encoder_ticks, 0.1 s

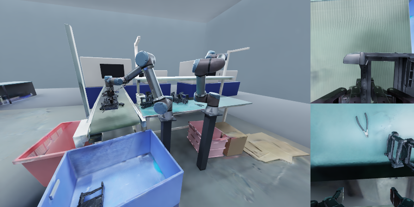R joints 44 -125 111 -95 -70 -41, 378 -349 428, 48 1 -88, 1 100 2, 88. L joints 144 -67 97 -119 -90 -40, 253 845 113, 0 0 -100, -100 -8 0, 19. Camera -900 611 473, 93 -22 -30, -23 -97 0
2545,620,3306,971,1256,1581,88,3681,1283,3147,697,1021,1589,19

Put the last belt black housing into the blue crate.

2545,620,3306,971,1256,1581,88,3785,1204,3264,659,1022,1678,0
